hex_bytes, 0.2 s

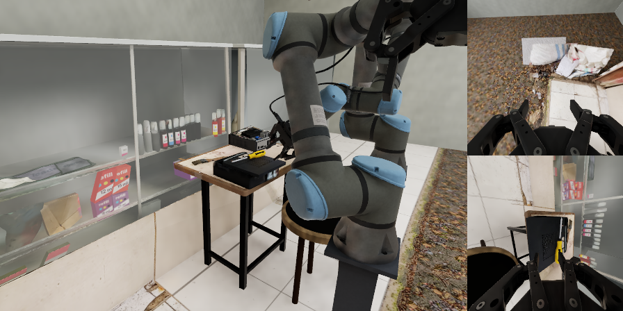R 145 342 979, -49 72 48, -52 -69 50, 47. L 189 42 257, -25 87 -42, -84 1 53, 87. Camera 469, 0 34 94, 100 0 0

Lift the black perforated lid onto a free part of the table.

7F56F77715377FB7FB78280080080080080080001A
